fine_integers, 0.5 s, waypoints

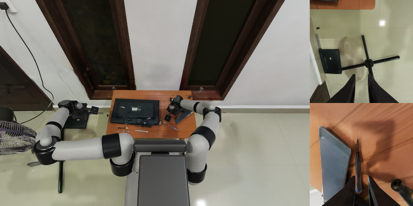R 459 -148 27, 2 -27 -96, 58 79 -21, 17. L 322 463 223, 1 0 -100, -100 0 -1, 17. Camera -192 20 1191, 54 0 -84, 1 -100 1
45874,-14821,2695,9086,28810,-3850,1739,32178,46297,22346,-22218,22107,-7,1723

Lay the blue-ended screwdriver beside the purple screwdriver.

45812,-15253,1459,9291,28708,-3890,1704,32180,46299,22348,-22213,22093,-8,1756
